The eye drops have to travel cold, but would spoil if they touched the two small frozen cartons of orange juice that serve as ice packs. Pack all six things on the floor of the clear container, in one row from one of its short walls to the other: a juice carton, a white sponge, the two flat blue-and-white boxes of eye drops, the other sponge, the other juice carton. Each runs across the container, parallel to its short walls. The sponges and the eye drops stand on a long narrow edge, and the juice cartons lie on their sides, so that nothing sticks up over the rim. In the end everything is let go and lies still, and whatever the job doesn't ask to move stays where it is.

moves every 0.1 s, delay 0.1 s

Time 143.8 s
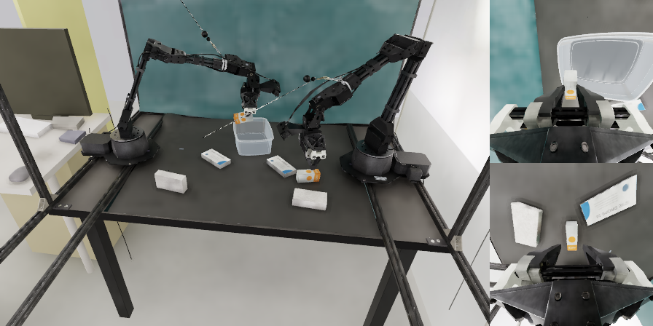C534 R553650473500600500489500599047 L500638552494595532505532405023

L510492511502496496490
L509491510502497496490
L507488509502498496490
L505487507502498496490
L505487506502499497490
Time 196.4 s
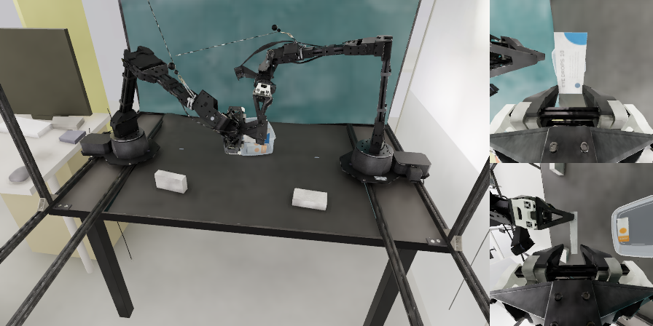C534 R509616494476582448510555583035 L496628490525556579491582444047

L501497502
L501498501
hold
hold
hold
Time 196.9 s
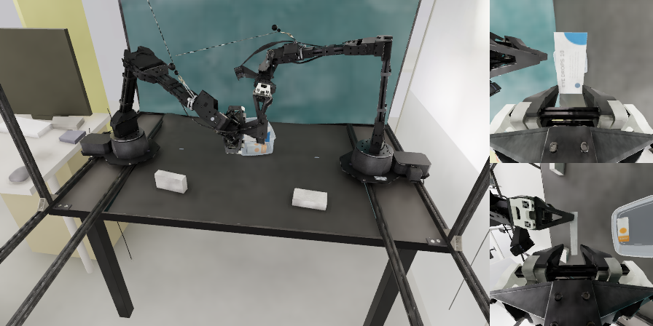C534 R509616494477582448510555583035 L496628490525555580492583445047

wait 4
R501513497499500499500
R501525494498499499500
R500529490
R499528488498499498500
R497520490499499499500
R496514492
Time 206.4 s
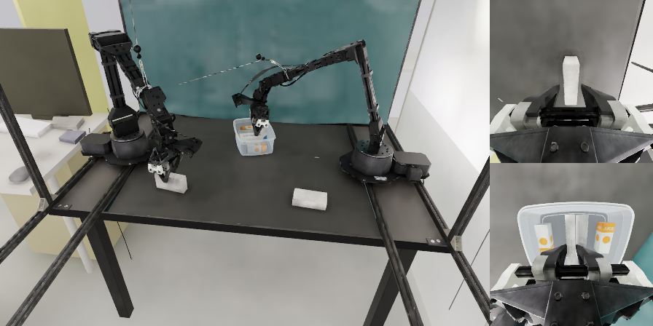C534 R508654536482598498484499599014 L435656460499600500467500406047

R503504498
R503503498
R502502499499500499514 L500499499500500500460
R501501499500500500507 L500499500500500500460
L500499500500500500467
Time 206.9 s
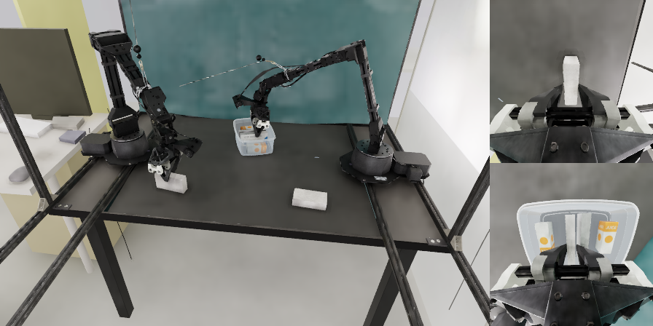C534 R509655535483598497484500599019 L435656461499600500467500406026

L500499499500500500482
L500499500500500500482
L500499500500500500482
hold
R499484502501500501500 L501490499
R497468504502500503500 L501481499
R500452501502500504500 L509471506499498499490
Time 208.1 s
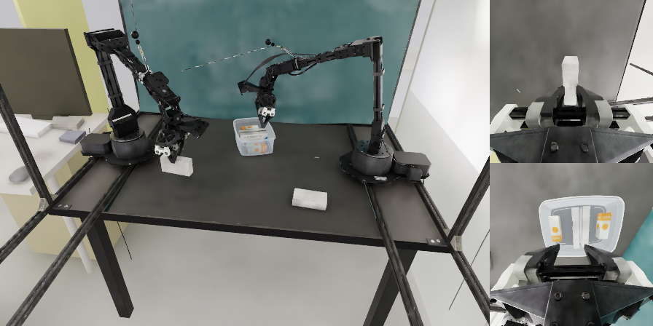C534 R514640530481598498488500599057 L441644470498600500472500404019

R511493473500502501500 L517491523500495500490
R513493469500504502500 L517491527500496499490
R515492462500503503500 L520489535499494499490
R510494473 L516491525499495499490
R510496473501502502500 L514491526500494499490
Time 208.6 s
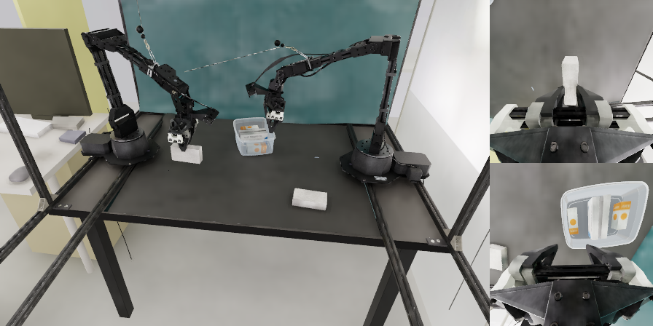C534 R521637517480598498492501600063 L447640482498600500478500402019

R513498470501504502500 L515490528500495499490
R516498463500504503500 L519488536499494499490
R510498472 L515491526499495499490
R511499473500501502500 L516490524500494499490
R514500470501503502500 L519488526500495499490
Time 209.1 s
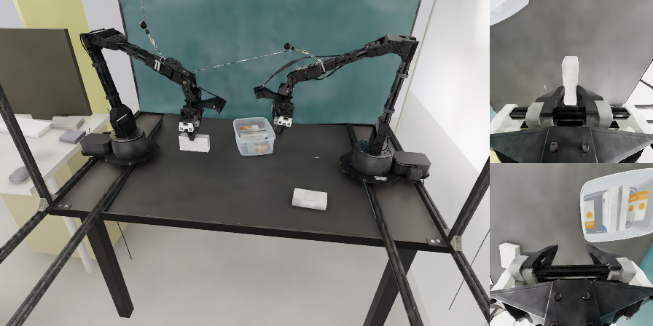C534 R527637505477597499498501600063 L452637495498600500485500401019

R516499463501503502500 L524486533500494499490
R510500472 L518491525500495500490
R511500473500501501500 L521492521500495500490
R514501471500504501500 L527490521500496500490
R517501463501503502500 L533488526500495500490
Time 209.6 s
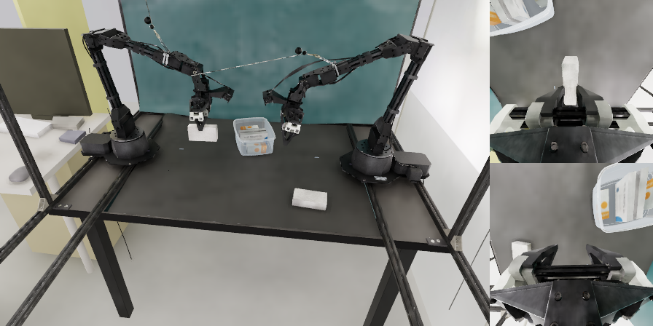C534 R534636492475597501505501600063 L461631506499600500492500400019

R510501473 L524492520500495500490
R511501474501501501500 L525493518500496500490
R513501472501504501500 L531491518499496500490
R516501463501503501500 L537490521499496500490
R512502473 L527493517500496500490
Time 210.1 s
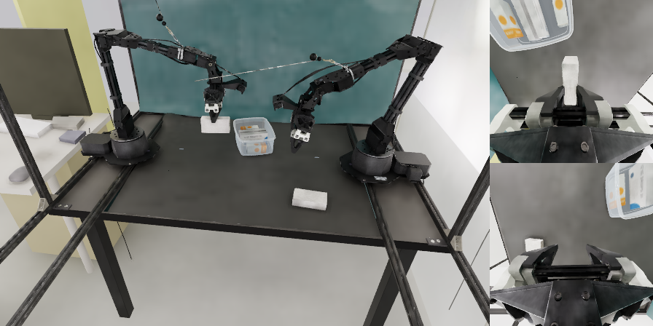C534 R539636479472596502511501599063 L471628514499600500497500400019

R513502475501500501500 L527494517500497499490
R514502473501503501500 L530493520500497499490
R517502464501502501500 L535492525500495499490
R512503474 L525495520500496500490
R512503475502501501500 L524495521500496499490
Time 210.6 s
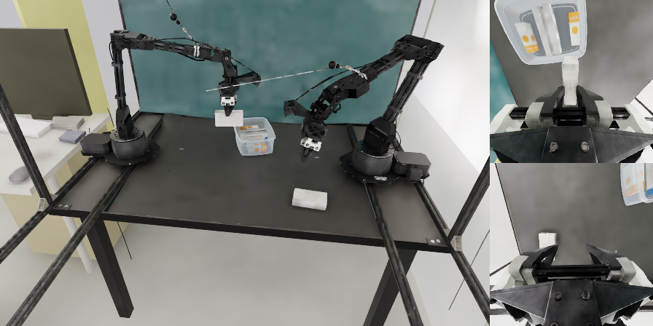C534 R545636466470595503515502599063 L483625522499600500502500400019

R514504473502504501500 L527496525499497499490
R518505464502502501500 L532495531500496499490
R512505475 L523496524500496499490
R511510477503500500500 L521498524500496499490
R512514475503503500500 L523498528500496499490
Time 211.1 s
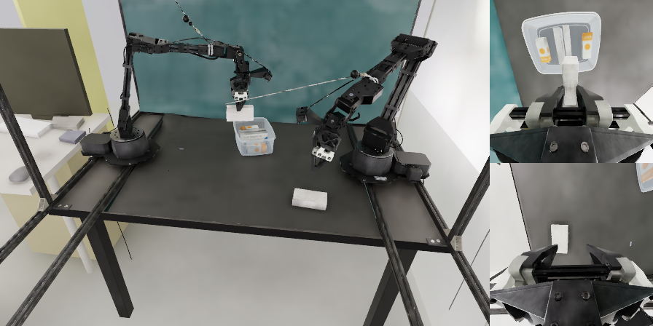C534 R551637454468595504520503598063 L493625532498600500507500400019

R515516469503502501500 L525498532500496499490
R511513476503500501500 L519498527500496499490
R506516485 L514502522500497498490
R502518491 L511505517
R502520493 L511506515500498498490
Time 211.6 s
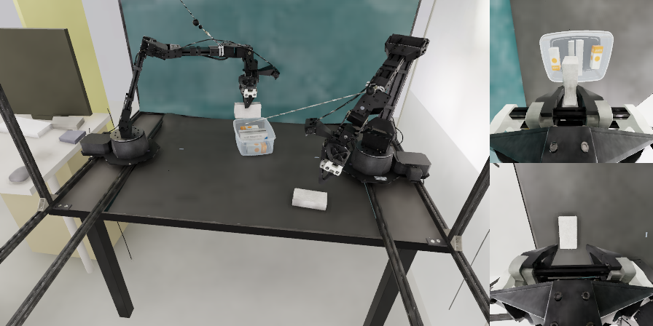C534 R556642444467594506524502597063 L500627542498600500511500401019

R503518494502500500500 L510504515500498498490
R503516496 L508502513
R502513497 L507501511500498498490
R502513498 L507500509
R502512498503499500500 L507500509
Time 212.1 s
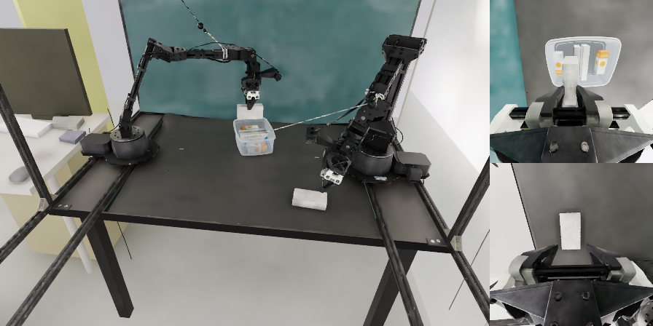C534 R556647442467594506525502597063 L502630546497600500513500401019

R502512498 L507500509
R503511498 L507500509
R502509499 L505498507
R501507500 L504497505
R500505501 L504496504
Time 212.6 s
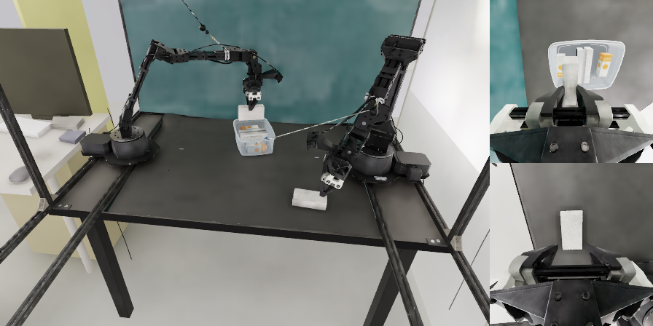C534 R557650441466594507525502597063 L504632548497600500514500401019

R501504501 L503495503
R501504501 L503496503
R501504501 L503496503
R501503501 L502495503
R501502501 L502497502
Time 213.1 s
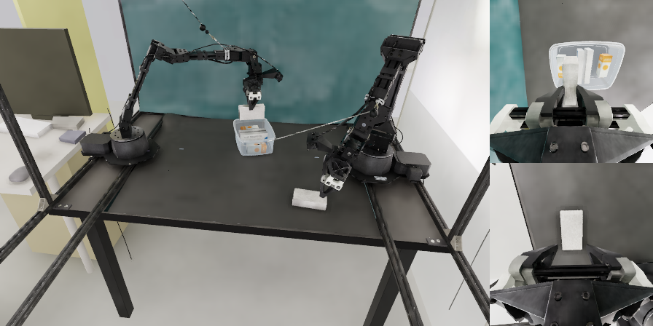C534 R557651441466594508524501597063 L504631549499600500514500401019

L501498501
hold
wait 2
R500514501 L499514497500499501490
R500528502500501499500 L497528494501499502490
R500532501 L495539494
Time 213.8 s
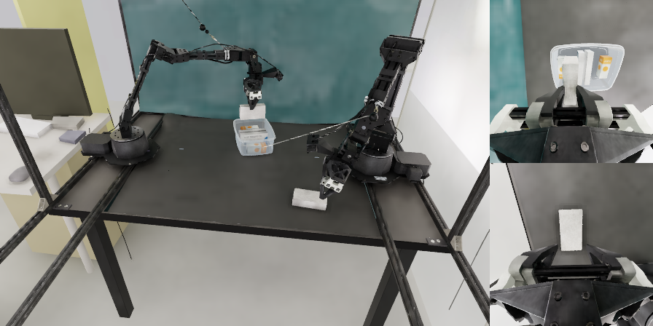C534 R557655441467594509525500597063 L505634549500600500515500401019

R500529501 L496544496
R500521501 L496543496
R500515500 L496541496
R499507500 L496535496
R499503501 L496531497
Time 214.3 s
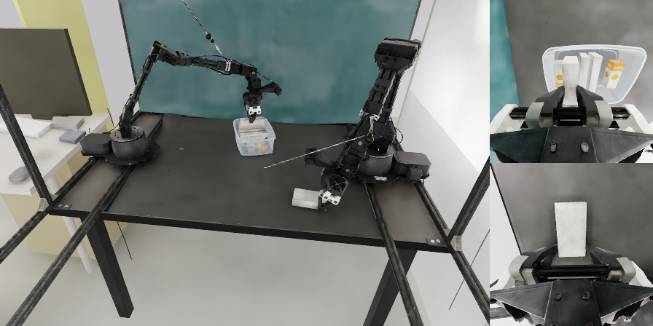C534 R557664441467594509525500597063 L504649549500600501515501401019

L497521499500499501490
L499513500
L499508500
L498507499
L498505499
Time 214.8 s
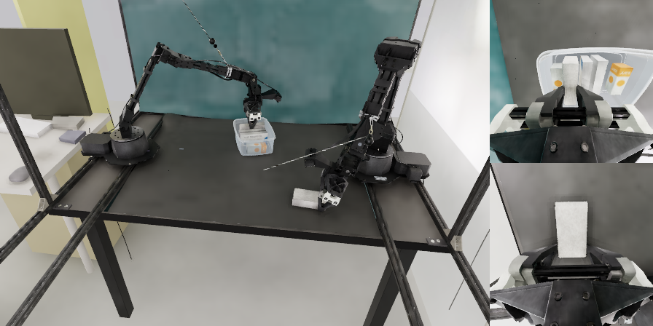C534 R557664441467594509524500597063 L505653549500600501515501401019

L498504499
L498503500
L498503500
R500500500499500500460 L498503500500499500514
R500500500500500500460 L499502499500499500512
R500500500500500500460 L498502499500500501509
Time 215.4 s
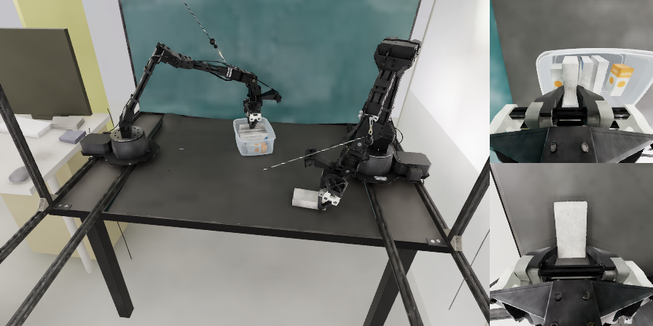C534 R557665441468594508525500597048 L505654549500600501516501401029

R500499500500500500460 L498501499
R500499499500500500460 L498501499
R500499499500500501460
R500490499 L500489498500501499500
R500482499 L502476497
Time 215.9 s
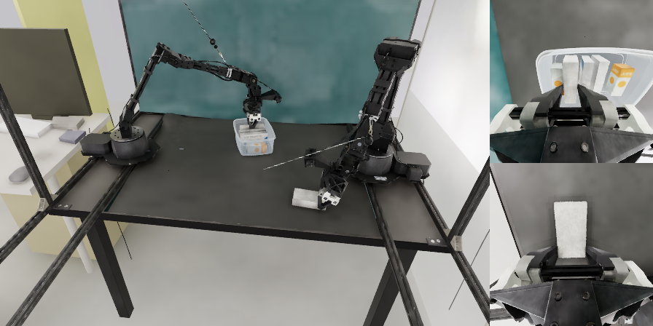C534 R557664441467594509525500597048 L504654549499600501516501401029

R496471507503499499490 L504462493499502497500
R492464512505498499490 L508450490498502495500
R487467522509499498490 L512450484495504493517
R484473528512500498490 L514458479491505493517
R484478528512500498490 L514465478490505493510
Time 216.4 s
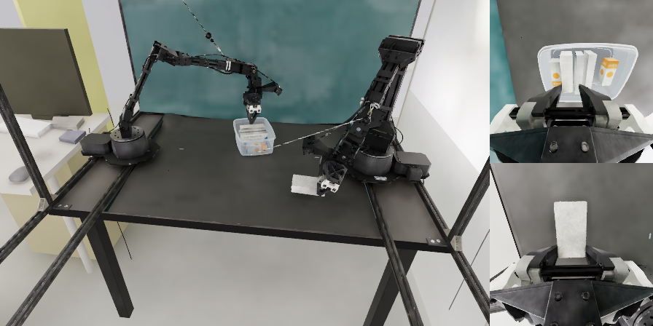C534 R556654448470594518523489597048 L505644546499600496514496401040

R482479529512499498490 L515465475489506493500
R481480531514498498490 L516464472488507492500
R482482529513499499490 L516467472489507492500
R482483530513498499490 L516469470488506492500
R481483532514498499490 L516470468488506493500
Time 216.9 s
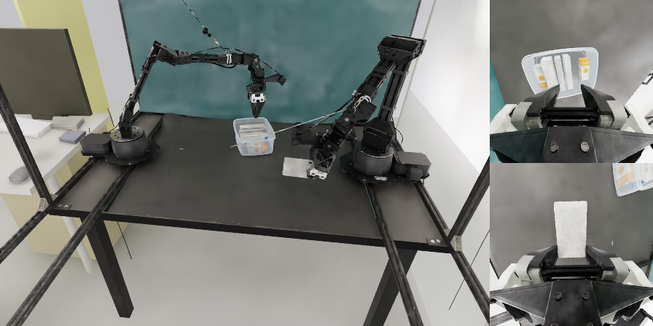C534 R550646462474590536520468593048 L510633536505598478505478403046

R482485530513499499490 L515473470488506494500
R482485530514499498490 L515476470487507495500
R481484532515498498490 L516476467486507495500
R481485530514498499490 L515477470488506495500
R481485531514498499490 L515476468487506495500
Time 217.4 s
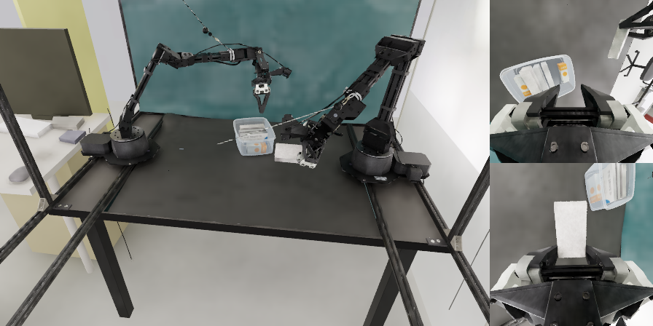C534 R544640477476581554516449584048 L515624524509591460497461408046

R481484533515498499490 L515474467486506495500
R482485530514498499490 L514475469487506496500
R481484531514498499490 L509482479492504497500
R481484531515498499490 L504489488496503497500
R482485530514499500490 L503492494498501497500
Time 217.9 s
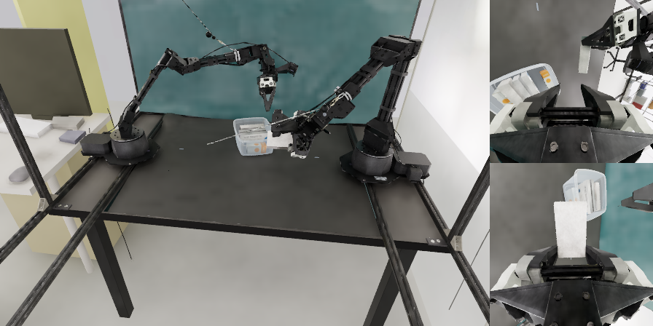C534 R537634492477567570510430570048 L520617514508584446490447416046

R487489519509499500490 L502493496
R488490515507499500490 L502493496
R488490513507498500490 L502493497
R489490514507499501490 L501494497
R490491513506499501490 L501495498
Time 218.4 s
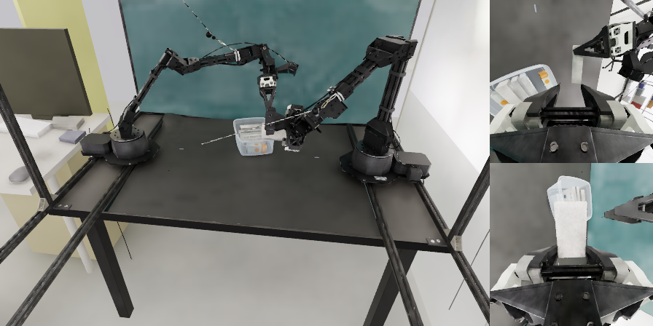C534 R534631499477559577508422562048 L520617513509583445489446416046

R491492510505499501490 L501496499
R492493509505499501490 L501496499
R492494507504499500490 L500498499
R492494508504500500490
R492493508504500501490
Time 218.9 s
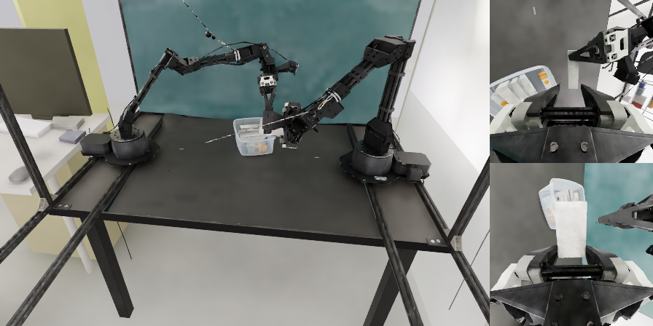C534 R532630504477555581507418557048 L521616513510583445488446417046

R493494506503500501490
R495495502
R495496501
R495496500
R496496500
R496496500
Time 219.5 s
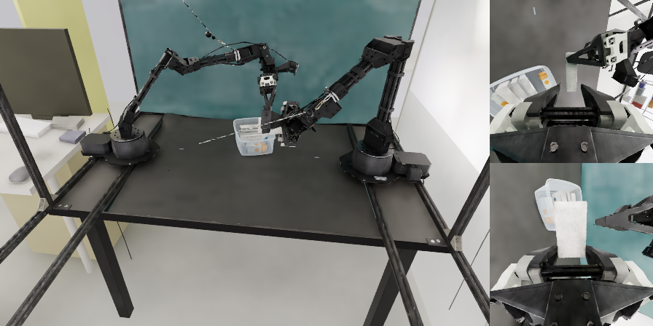C534 R531629506477553582506417555048 L521616513510583445488446417046

R497497500
R498498500
hold
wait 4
L499505491
L499512483498500500500
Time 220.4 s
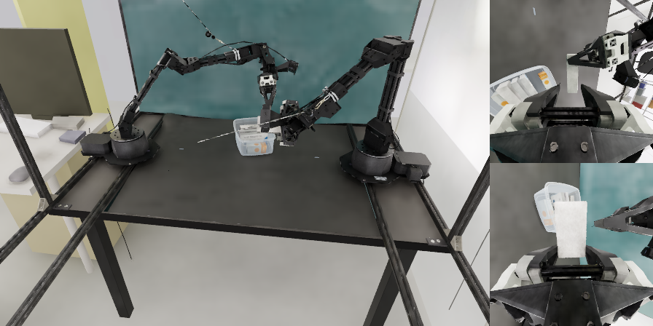C534 R530628505477552582507417555048 L521616513510583445488446417046

L501515481
L502517484
L503517490
L504515495
L504509498
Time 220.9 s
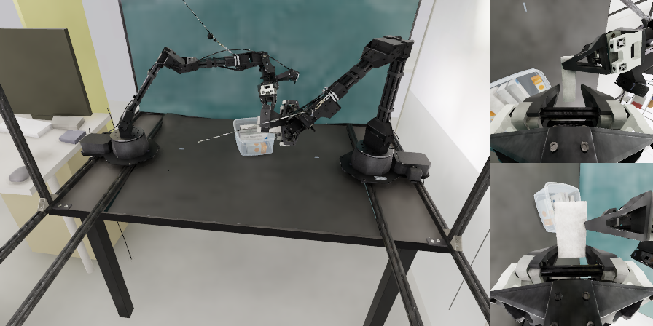C534 R530628505477552582507417555048 L521622506511582444487445417046

L502507499
L501506500
L501507500
L501507500
L501507500
L501506500
L500506500
L500505500500500502460
L500504500500500501460
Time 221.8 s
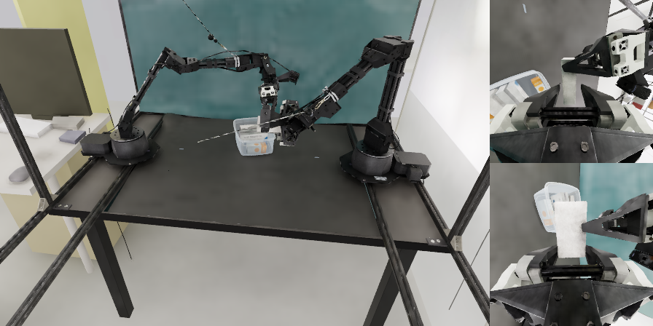C534 R530628506477552582507417555048 L522623506511582444487445417039

L500502500500500501468
L501499500500499500482
L501499500500499500482
L501499500500500500482
R500500500500500500516 L501499500
R500500500500500500516 L500500500
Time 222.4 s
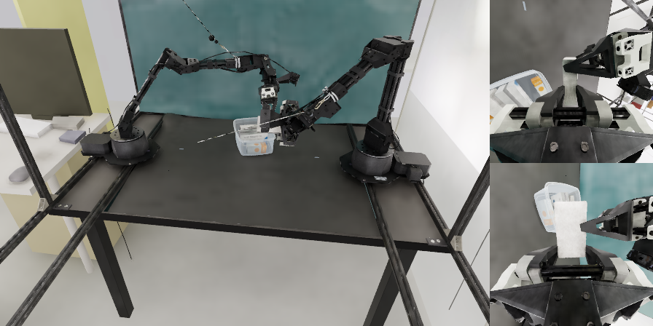C534 R530628505477552582507417555048 L522624506510582444488445417019

R500500500500500500513
hold
hold
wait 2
R508496494
R516493488500499500500
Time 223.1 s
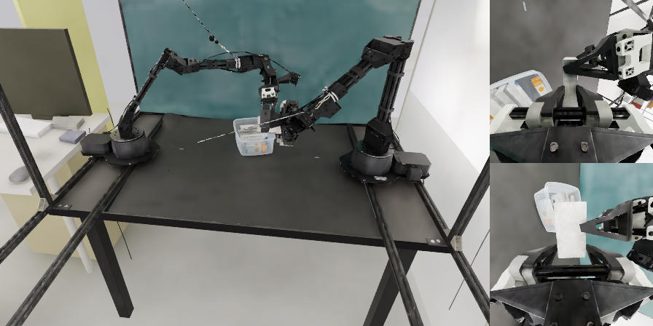C534 R530628506477552582507416555062 L522624506510582444488445417019

R525489480497499500500
R530488475494499500500
R524491482487501500500 L495500508506497499490
R517495489482502500500 L490500515512494499490
R512498497479504500500 L486495521517491498490
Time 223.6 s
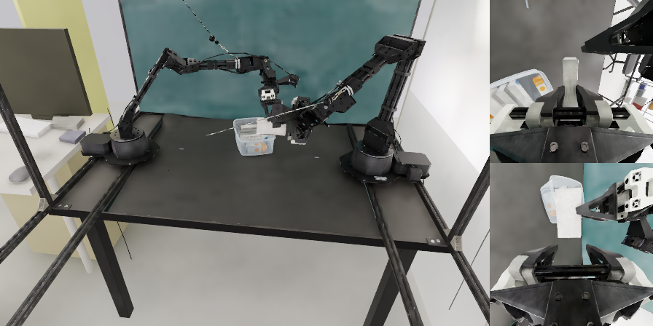C534 R539624498477559577508422562062 L521626507510584447490448415019

R510498499478504500500 L484490524520490497490
R507498500477503500500 L483492526521490497490
R506498500477502501500 L482494526521490498490
R504498500477502501500 L482496527521490499490
R503499500478502501500 L482498526520490500490
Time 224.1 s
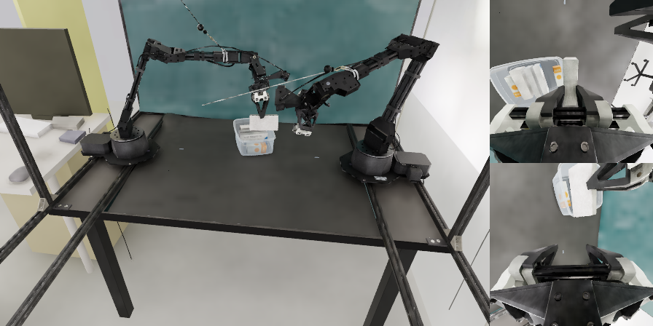C534 R543623498481581555511446583062 L514626517517595475503474403019

R501499499484501501500 L488497518514494500490
R500499498487501502500 L491500514511495500490
R499499497489500501500 L493505513509495500490
R498498498490500501500 L493506512509496500490
R498498499491500501500 L494505511508497500490
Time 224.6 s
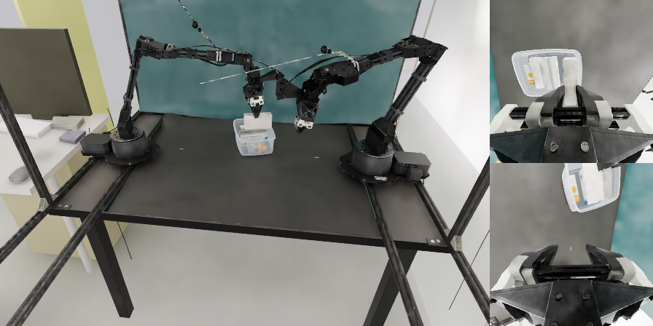C534 R545624499483591537513465593062 L509629524516599494512492401019

R498498498492500502500 L495502510507497499490
R498498498493500502500 L496501508505497499490
R499498499488500501500 L498498506504498499490
R500498500482500501500 L498497504502498499490
R500497501478501501500 L499495503
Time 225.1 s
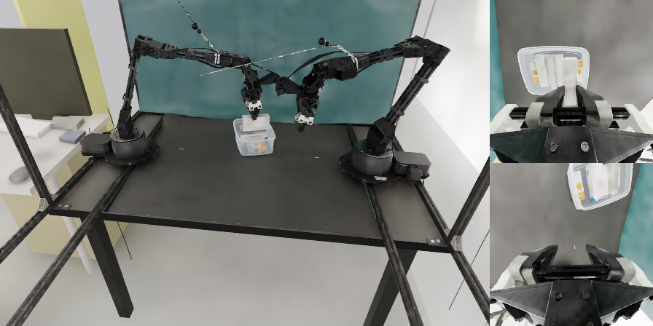C534 R546624499484596524513478597062 L507632526515599501514499401019

R500497501477501502500 L500495503
R498497499485501502500 L500495503
R497498497492501502500 L500495503
R496499494496499501500 L500496503
R496499495 L500498502
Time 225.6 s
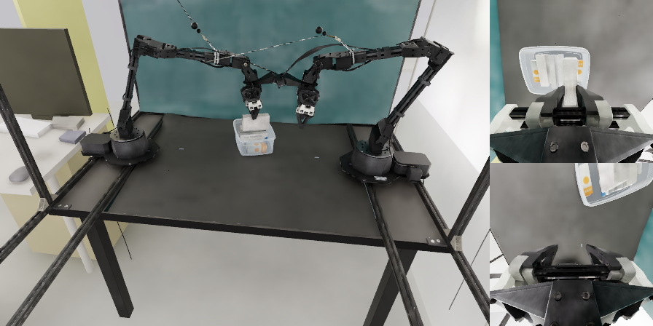C534 R547623500484599504515499599062 L507631526516599502515500401019

R496499496
R496499497
R497500498
R498500499
R498499499
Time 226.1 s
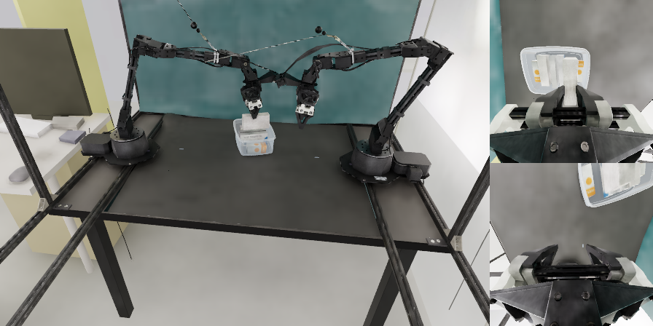C534 R546623499483599502514500599062 L507631527516599503516500401019

hold
hold
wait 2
L499515500500501502490
L500530499501501503490
L499528499
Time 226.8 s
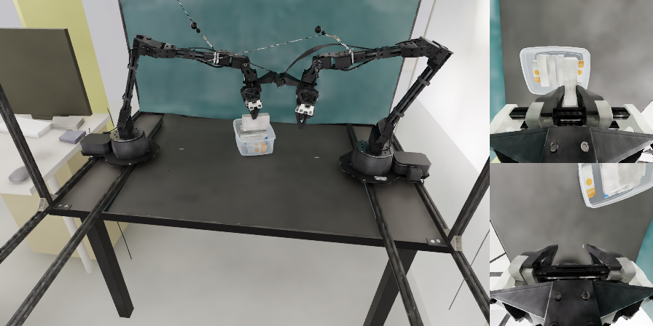C534 R546623499483599502514501599062 L507633527517599503516500401019

L499535499
L499540499
L498545499
L498544500
L498538500
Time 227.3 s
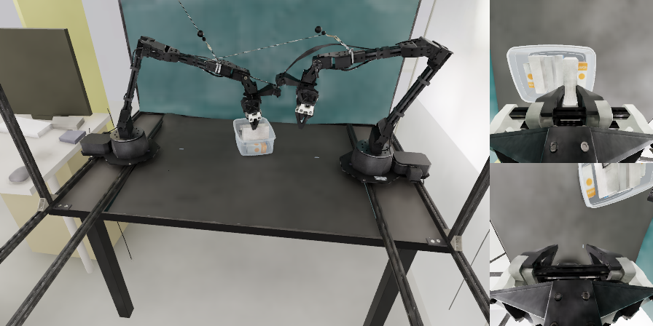C534 R546623499483599502514501599062 L507644527516599504515501401019

L498534501
L499523500500499501490
L500514499499500500490
L499510499
L499508500
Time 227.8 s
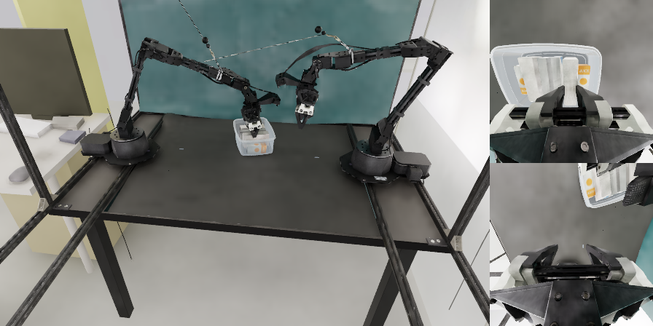C534 R546623499483599502514501599062 L508651527517598504515501401019

L498508500
L498507500
L498507499
L498507499
L498507500500500502514
L499505500500500501512
L499504500500500501509
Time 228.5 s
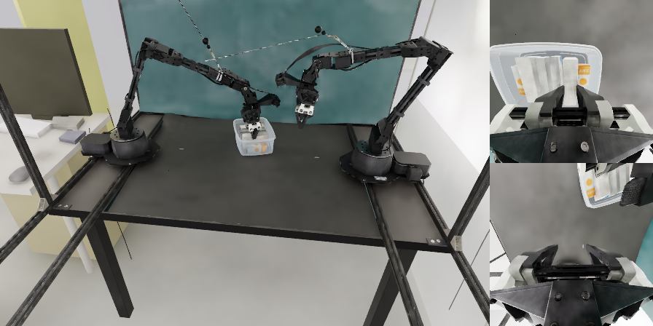C534 R546623499483599502514501599062 L508653527517599503515501401025

L500502500
hold
hold
L501489500
L502478502500499498500
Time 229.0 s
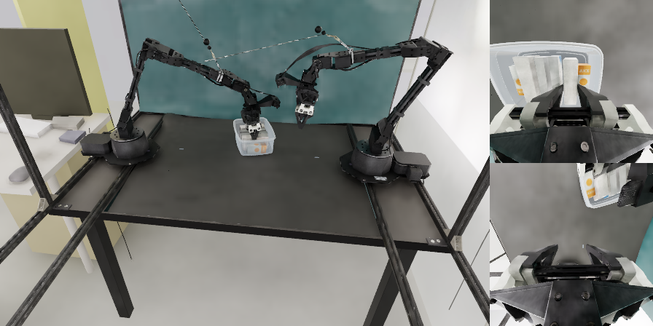C534 R546623499483599502514501599062 L507653527515599503515501401029

L501464500500500497500
L498452498501500495500
L487444497501500493534
L477444496501500491534
L469445494502500489521
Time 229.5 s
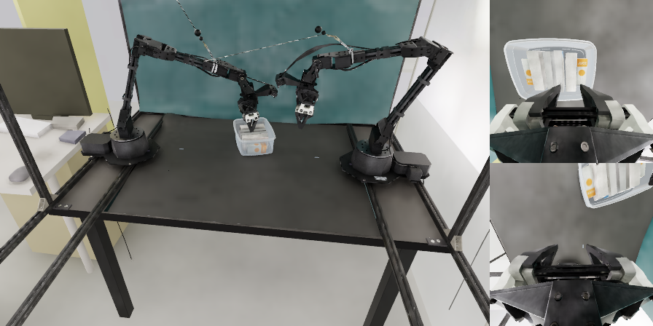C534 R546623499483599502514501599062 L502638526519598503515500401059

L466447492502500487505
L478464494501501490500
L490482496501501495500
L497495498
L499497499
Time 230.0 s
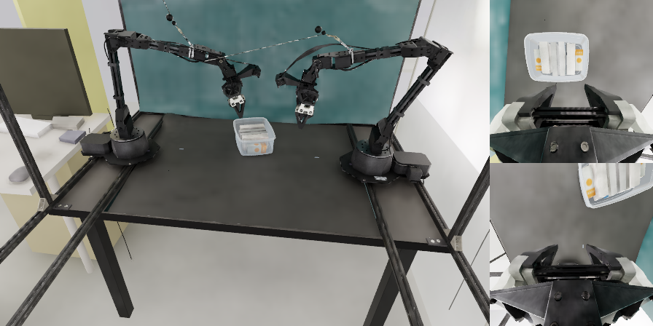C534 R546623499483599502514501599062 L494625524529596505515500401062

L500496499
L500496499
L500497499
L500498499
hold
hold
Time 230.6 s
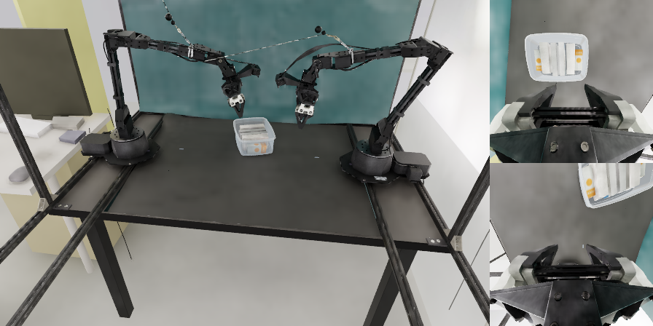C534 R546623499483599502514501599062 L494625524530595505515501401062

hold
hold
hold
hold
hold
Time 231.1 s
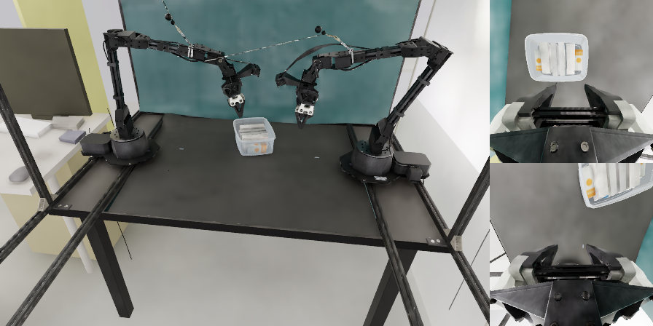C534 R546623499483599502514501599062 L494625524530595505515501401062

hold
hold
hold
hold
hold
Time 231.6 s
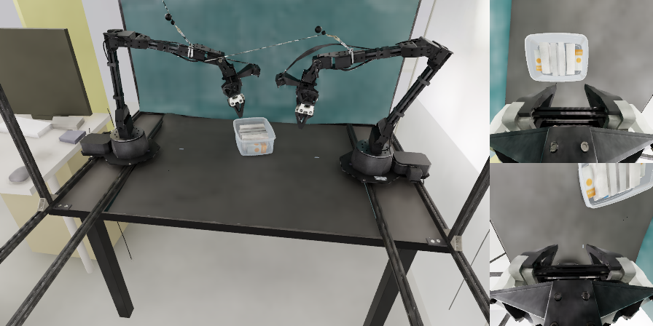C534 R546623499483599502514501599062 L494625524530595505515501401062

done
